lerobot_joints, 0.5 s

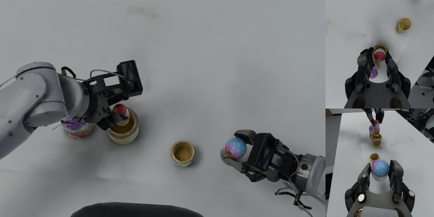R joints -63 -28 47 -97 -50 -41 -4, 409 -154 153, 32 88 -34, 94 -32 6, 51. L joints 28 -50 -27 -90 28 -26 -57, 474 94 147, 20 -50 -84, -93 -37 -1, 30. Camera 128 -29 1240, 31 3 -95, 9 -100 0
{"right_j1.pos": -63.0, "right_j2.pos": -27.7, "right_j3.pos": 47.5, "right_j4.pos": -96.8, "right_j5.pos": -50.3, "right_j6.pos": -41.5, "right_j7.pos": -4.0, "right_grip.pos": 42, "left_j1.pos": 28.5, "left_j2.pos": -50.0, "left_j3.pos": -27.3, "left_j4.pos": -90.4, "left_j5.pos": 27.8, "left_j6.pos": -26.0, "left_j7.pos": -56.8, "left_grip.pos": 25}

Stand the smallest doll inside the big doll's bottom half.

{"right_j1.pos": -63.0, "right_j2.pos": -27.7, "right_j3.pos": 47.5, "right_j4.pos": -96.8, "right_j5.pos": -50.3, "right_j6.pos": -41.5, "right_j7.pos": -4.0, "right_grip.pos": 25, "left_j1.pos": 32.2, "left_j2.pos": -52.9, "left_j3.pos": -24.8, "left_j4.pos": -84.0, "left_j5.pos": 34.6, "left_j6.pos": -27.7, "left_j7.pos": -49.7, "left_grip.pos": 16}
